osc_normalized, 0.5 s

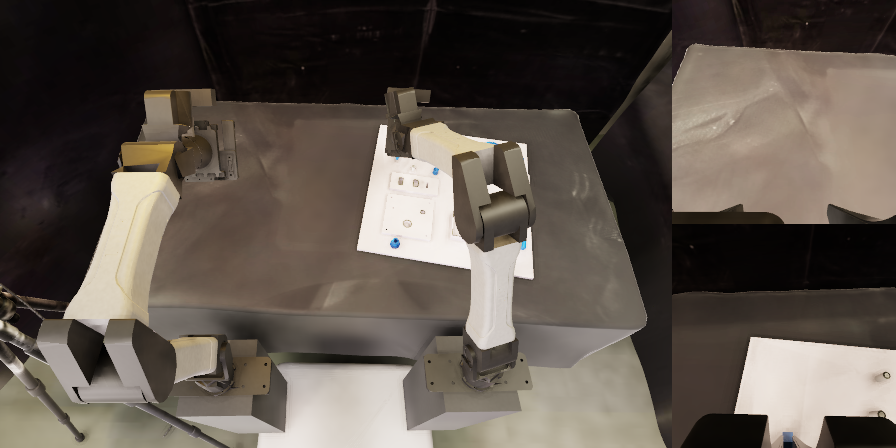R 520 -140 39, 71 -8 -70, -12 -99 -1, 6. L 333 248 212, 72 0 -69, 0 -100 0, 73. Camera -145 14 821, 51 0 -86, -1 -100 -1

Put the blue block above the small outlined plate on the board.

[-0.243, -0.074, 0.157, 0.000, -0.015, -0.018, 1.00, 0.000, 0.000, 0.000, 0.000, 0.000, 0.000, -0.98]
